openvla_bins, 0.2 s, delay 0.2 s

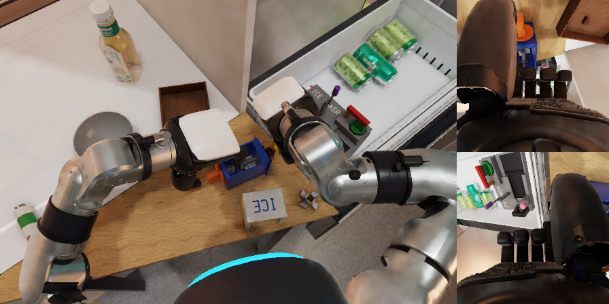R 97 -29 608, -16 42 89, -41 -85 33, 44, tips -66 69 188, -70 132 193, -56 85 122, -74 95 117, -93 101 109. L -20 34 575, 26 43 86, -88 47 3, 71, tips -25 -50 201, -26 -140 207, -29 -83 134, -49 -88 131, -70 -93 128. Camera 630, 0 -41 -91

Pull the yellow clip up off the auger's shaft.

128 131 134 128 128 128 104 128 128 128 128 128 128 128 128 128 128 128 128 128 128 128 128 128 128 128 128 128 175 128 128 128 128 128 128 128 128 128 128 128 128 128 128 128
